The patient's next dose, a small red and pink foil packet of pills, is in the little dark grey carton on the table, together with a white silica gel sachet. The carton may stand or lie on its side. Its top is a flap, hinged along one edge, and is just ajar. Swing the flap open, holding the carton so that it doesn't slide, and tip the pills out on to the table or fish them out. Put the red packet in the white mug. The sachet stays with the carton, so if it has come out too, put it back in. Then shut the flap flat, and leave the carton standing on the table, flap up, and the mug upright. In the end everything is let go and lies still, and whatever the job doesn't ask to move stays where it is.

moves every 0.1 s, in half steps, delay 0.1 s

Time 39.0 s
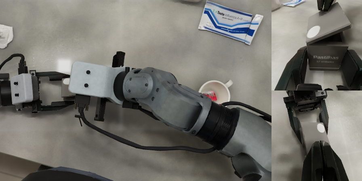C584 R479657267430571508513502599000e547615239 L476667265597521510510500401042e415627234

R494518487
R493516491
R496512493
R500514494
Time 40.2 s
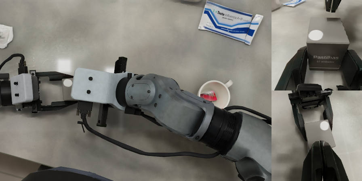C584 R480656265431571508513501599000e549615238 L476667265597521510510500401042e415627234

R495492497
R496494499
R495494497
R495496497
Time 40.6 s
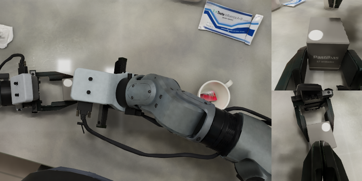C584 R480655265430571507513502599000e549616238 L476667265597521510510500401042e415627234

R497496497
R498498499
hold
hold
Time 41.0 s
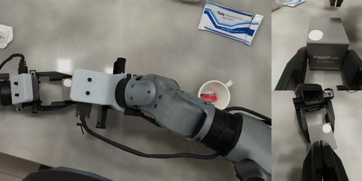C584 R480655264430571507512502599000e549615238 L476667265597521510510500401042e415627234

hold
R506492498 L500500500500500500506
R510486499
R524468495 L500500500500500500514
R534456495 L498498501500500500506
R541442491 L485494498500500500511
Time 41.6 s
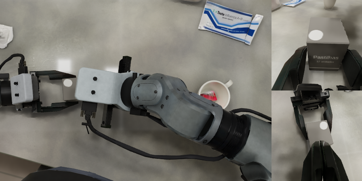C584 R483652265430571508512500599000e551613237 L476667265597521510510500401048e415627234

R542438488 L470490498500500500507
R542438488 L447472496500500500509
R539442489 L429456497500500500505
R527456492 L422436497
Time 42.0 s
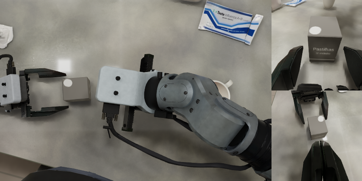C584 R491642264430571508512500599000e557606233 L470665264597522510510498401059e413623233

R519468495 L425424500
R507484496 L445434503
R504492499 L462446506505498496500
L481470505
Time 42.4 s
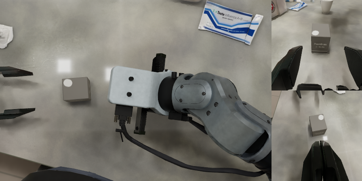C584 R494637263430571508512501599000e560603231 L457654263597522509510498401060e409612232

L491486505
R501496502 L499496502
hold
hold
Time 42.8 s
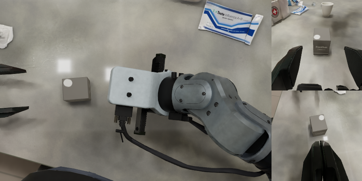C584 R494637263430571507511501599000e560603231 L456652264597520510510499401060e408610232

hold
hold
hold
R500500500499500498540
R500500500499500498540
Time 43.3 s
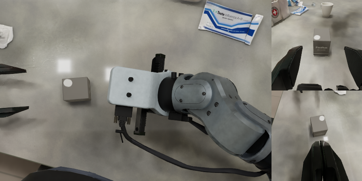C584 R494636263429571507511501599006e560603231 L456651264597520510510500401060e408610232

R500502500499500498533
R499502498498500501513
hold
hold
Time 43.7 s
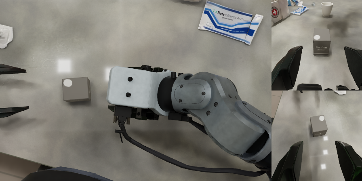C584 R494636263430571507511501599043e559602231 L456651264597520510510500401060e408610232

hold
hold
hold
hold
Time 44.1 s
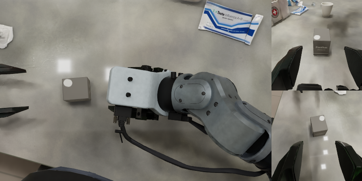C584 R494636263430571507511501599043e559602231 L456651264597520510510500401060e408610232

hold
hold
hold
hold
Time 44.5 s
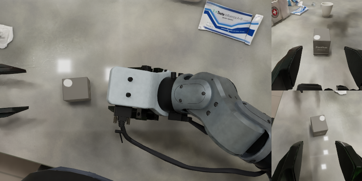C584 R494636262430571507511502599043e559602231 L456651264597520510510500401060e408610232

hold
hold
hold
hold
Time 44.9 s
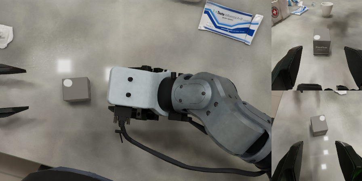C584 R494636262430571507511502599043e559602231 L456651264597520510510500401060e408610232

done
